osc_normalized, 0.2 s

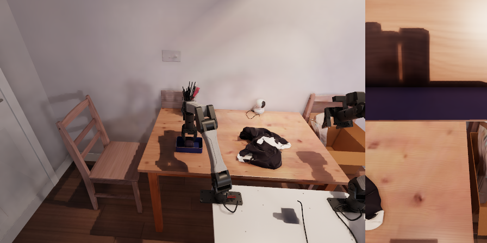R 335 -299 232, 72 2 -69, 3 -100 0, 74. L 378 475 41, -4 -1 -100, 1 -100 1, 48. Camera -601 446 852, 83 6 -55, 7 -100 0

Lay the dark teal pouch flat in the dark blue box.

[0.000, 0.000, 0.000, 0.000, 0.000, 0.000, -1.00, 0.002, 0.000, -0.003, -0.003, 0.007, -0.002, -0.15]
